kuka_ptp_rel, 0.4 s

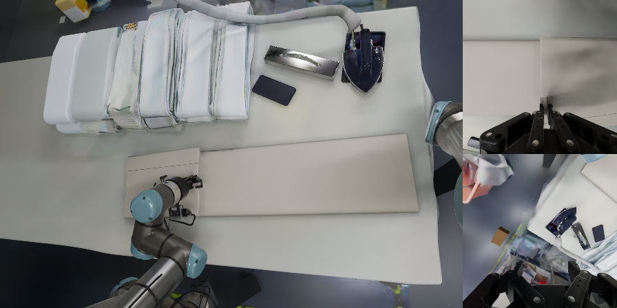R joints 46 -126 110 -95 -69 -42, 380 -573 436, 49 2 -87, -3 100 0, 87. L joints 38 -95 144 -162 -80 -22, 394 304 98, 37 -20 -91, 47 88 0, 10. Camera 0 5 1058, 38 13 -92, -45 -84 -31

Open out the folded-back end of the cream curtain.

L: PTP_REL {A1 0.68, A2 -2.73, A3 -1.44, A4 4.08, A5 -0.27, A6 0.63}
L: GRIP(0.1)
